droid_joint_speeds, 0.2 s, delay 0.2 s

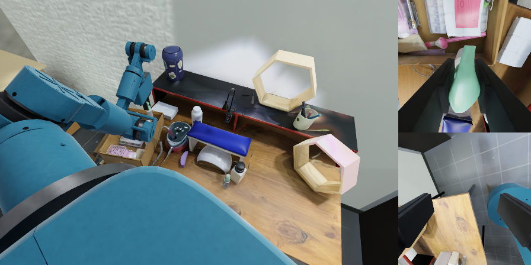R joints 124 -107 91 114 -22 -131 -102, 384 -414 254, 27 1 -96, -96 -3 -27, 72. L joints -117 -69 67 -89 -8 121 -96, 402 723 229, 0 0 -100, 86 52 0, 20. Torso joints 432. Base. Head 43 50. Camera 48 42 886, 48 43 -77, 68 -73 1

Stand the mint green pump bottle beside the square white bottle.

[0.00, 0.00, 0.00, 0.00, 0.00, 0.00, 0.00, 0.00, -0.11, -0.34, 0.37, -0.36, 0.14, 0.33, -0.10, 0.81, 0.000, 0.000, 0.000, 0.01, 0.00, 0.00]
